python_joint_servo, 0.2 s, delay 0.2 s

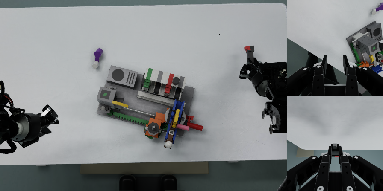R joints 75 -26 -53 49 -37 -11 7, 550 -358 68, 73 5 -68, -6 100 1, 18. L joints -137 52 79 -103 -25 -26 27, 315 299 213, 14 -26 -96, 70 -66 28, 37. Camera 186 27 1243, 21 0 -98, -1 -100 0
right.servo_j([1.302, -0.462, -0.932, 0.860, -0.640, -0.196, 0.116])
right.gripper.move(0.018)
left.servo_j([-2.390, 0.900, 1.371, -1.800, -0.436, -0.461, 0.465])
left.gripper.move(0.037)

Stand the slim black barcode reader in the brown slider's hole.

right.servo_j([1.339, -0.489, -0.927, 0.927, -0.633, -0.206, 0.095])
right.gripper.move(0.000)
left.gripper.move(0.038)
